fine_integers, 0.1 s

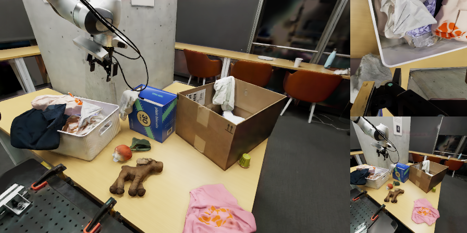R 674 283 344, -4 36 -93, -17 92 36, 89. Camera 186 -432 635, 73 44 -53, 54 -84 5
67362,28333,34426,2822,-30652,-5766,8880

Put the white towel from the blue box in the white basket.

71791,23480,31625,8870,-31227,-6438,8869
